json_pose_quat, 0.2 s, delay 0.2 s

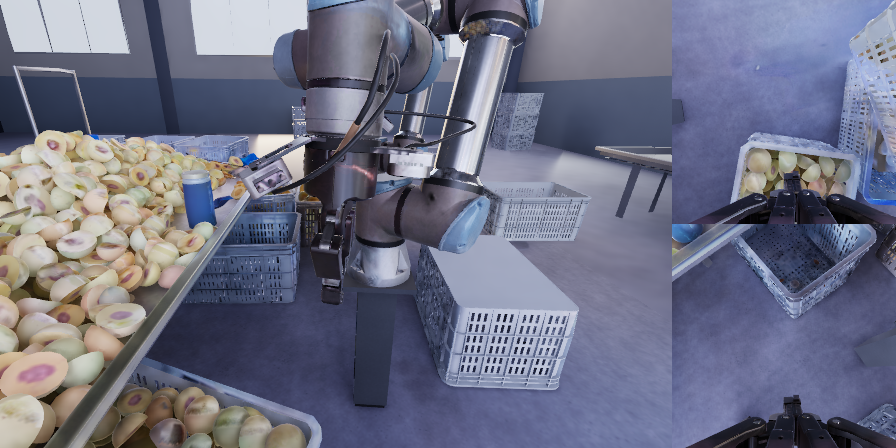R 79 27 605, 19 -5 -98, -53 -85 -6, 1. L 84 677 591, 5 11 -99, 12 99 12, 0. Camera 62 991 804, 5 -92 -38, -100 -6 1
{"right": {"position": [0.079, 0.027, 0.605], "rotation": [0.002, -0.956, 0.278, -0.097], "gripper": 0.001}, "left": {"position": [0.084, 0.677, 0.591], "rotation": [0.023, 0.061, 0.996, 0.057], "gripper": 0.000}}

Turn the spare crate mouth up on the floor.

{"right": {"position": [-0.137, -0.009, 0.555], "rotation": [0.001, -0.968, 0.202, -0.145], "gripper": 0.000}, "left": {"position": [-0.145, 0.633, 0.528], "rotation": [0.022, 0.083, 0.996, 0.016]}}
